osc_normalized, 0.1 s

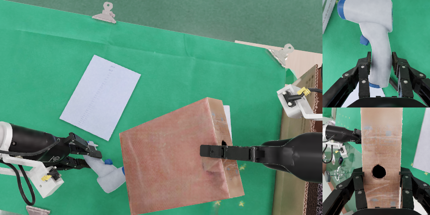R 409 -137 289, 1 77 -64, 26 -62 -74, 47. L 373 128 65, 9 -61 -79, -64 57 -51, 36. Camera 283 -66 895, 29 6 -95, 21 -98 0

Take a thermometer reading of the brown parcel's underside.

[0.000, 0.000, 0.000, 0.000, 0.000, 0.000, 0.99, 0.017, 0.008, 0.025, -0.035, -0.091, -0.087, 1.00]
